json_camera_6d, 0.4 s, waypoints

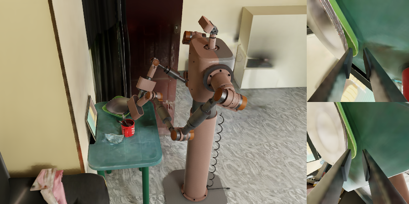R -100 -24 2222, -41 90 17, 71 19 68, 19. L -184 90 2067, -55 45 71, 32 89 -32, 19. Camera 1298, 0 -83 -56
{"right": {"position": [-0.100, -0.024, 2.222], "rotation": [-0.580, -0.399, 0.711, 0.707, 0.188, 0.682], "gripper": 0.019}, "left": {"position": [-0.184, 0.090, 2.067], "rotation": [0.774, -0.051, 0.631, 0.320, 0.892, -0.320], "gripper": 0.019}}

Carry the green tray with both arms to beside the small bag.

{"right": {"position": [-0.110, 0.002, 2.228], "rotation": [-0.574, -0.400, 0.714, 0.708, 0.195, 0.679], "gripper": 0.020}, "left": {"position": [-0.201, 0.103, 2.088], "rotation": [0.763, -0.057, 0.643, 0.335, 0.887, -0.318], "gripper": 0.020}}
